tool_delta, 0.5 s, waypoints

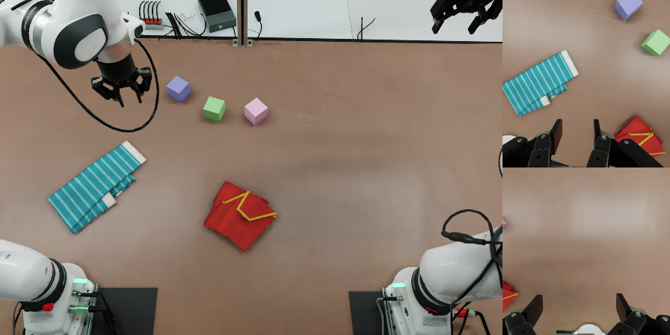R 500 647 682, -4 100 -8, 100 4 4, 89. L -296 766 559, -4 100 -1, 95 4 30, 42. Camera 1145, 1 90 44, 100 -2 0

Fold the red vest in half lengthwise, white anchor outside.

L354623586496499461501
